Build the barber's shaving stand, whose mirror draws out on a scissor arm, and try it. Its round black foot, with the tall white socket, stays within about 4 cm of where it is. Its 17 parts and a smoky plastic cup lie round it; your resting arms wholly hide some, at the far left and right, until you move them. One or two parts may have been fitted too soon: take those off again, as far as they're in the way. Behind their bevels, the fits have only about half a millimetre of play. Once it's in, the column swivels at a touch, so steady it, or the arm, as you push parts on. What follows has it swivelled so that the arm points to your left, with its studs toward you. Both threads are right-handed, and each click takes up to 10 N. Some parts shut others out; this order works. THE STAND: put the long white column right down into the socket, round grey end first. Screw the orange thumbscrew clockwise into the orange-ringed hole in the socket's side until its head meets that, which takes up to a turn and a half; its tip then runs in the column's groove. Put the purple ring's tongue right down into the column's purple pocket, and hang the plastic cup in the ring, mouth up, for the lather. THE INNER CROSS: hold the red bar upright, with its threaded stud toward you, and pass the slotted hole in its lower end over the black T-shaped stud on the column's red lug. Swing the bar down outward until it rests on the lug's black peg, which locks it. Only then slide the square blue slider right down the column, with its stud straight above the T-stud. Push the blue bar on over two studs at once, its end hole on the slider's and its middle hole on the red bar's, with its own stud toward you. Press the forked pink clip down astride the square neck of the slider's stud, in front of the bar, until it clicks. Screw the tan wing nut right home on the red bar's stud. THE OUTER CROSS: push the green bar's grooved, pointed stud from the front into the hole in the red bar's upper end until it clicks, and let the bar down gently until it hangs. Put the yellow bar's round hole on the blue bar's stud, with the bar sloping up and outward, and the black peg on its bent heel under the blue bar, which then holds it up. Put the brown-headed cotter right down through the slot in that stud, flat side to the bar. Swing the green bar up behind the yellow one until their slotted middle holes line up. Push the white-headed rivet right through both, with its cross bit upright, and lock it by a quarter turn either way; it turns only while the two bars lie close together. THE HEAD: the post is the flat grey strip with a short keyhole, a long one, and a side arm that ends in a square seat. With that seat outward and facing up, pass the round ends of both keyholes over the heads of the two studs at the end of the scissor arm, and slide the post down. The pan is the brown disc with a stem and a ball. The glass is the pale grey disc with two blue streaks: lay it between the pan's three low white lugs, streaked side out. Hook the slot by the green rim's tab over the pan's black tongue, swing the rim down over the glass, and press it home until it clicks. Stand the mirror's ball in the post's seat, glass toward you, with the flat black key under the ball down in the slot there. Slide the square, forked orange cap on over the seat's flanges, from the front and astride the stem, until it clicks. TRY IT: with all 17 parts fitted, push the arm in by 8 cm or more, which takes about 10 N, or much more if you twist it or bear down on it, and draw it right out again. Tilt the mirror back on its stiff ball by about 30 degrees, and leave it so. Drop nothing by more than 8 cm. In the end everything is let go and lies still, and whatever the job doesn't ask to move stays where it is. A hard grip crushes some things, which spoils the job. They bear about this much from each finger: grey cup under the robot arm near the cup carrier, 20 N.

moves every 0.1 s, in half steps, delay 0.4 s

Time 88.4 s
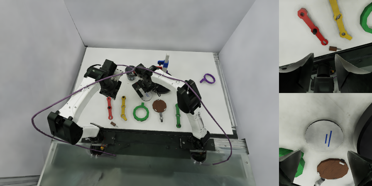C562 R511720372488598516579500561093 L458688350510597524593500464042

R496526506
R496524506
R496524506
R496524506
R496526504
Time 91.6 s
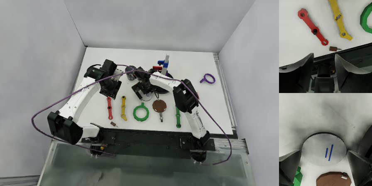C562 R510729374488598516579500561093 L458688350510597524593500463042

hold
R500502500500502500460
R500502500500502500460
R500502500500502500460
R500500500500502500460
R500500500500502500460
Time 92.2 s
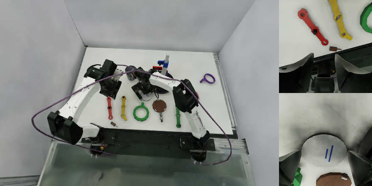C562 R510729374488598516579500561089 L458688350510597524593500463042

R500502500500502500460
hold
hold
hold
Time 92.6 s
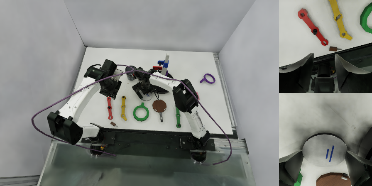C562 R510729374488598516579500561083 L458688350510597524593500463042

hold
R502484500
R502468500
R521446485498506498490
R540426470498512498490
R560416455498518498490
R573406442498522500490
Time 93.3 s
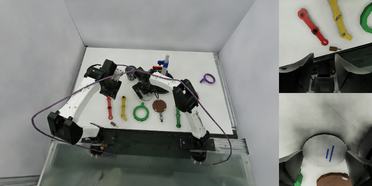C562 R510729374488598516580500560083 L458688350510597524593500463042

R569404448502524504490
R570420454504526504490
R576442454504528502490
R568460462502524500490
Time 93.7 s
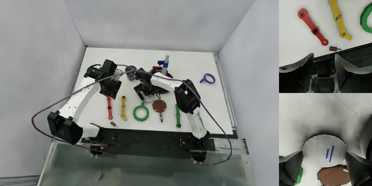C562 R514727368491599512582500557083 L458688350510597524593500463042

R557480475504522502490
R539490490508518504490
R536498494508516504490
R528496500510512503490
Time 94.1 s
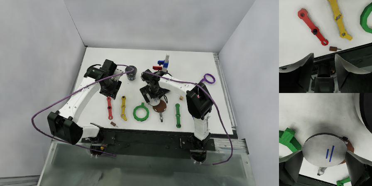C562 R524720358493599511588501548083 L458688350510597524593500463042

R515482513512510505490
R509480518514506505490
R507480520514506505490
R509484518512504505490
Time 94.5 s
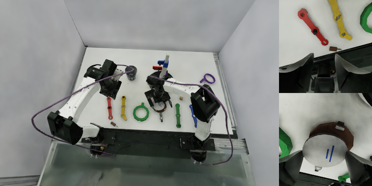C562 R530723353495599509591501541083 L458688350510597524593500463042

R511486515510504503490
R509486518510504505490
R509486518510504503490
R509488516510504503490
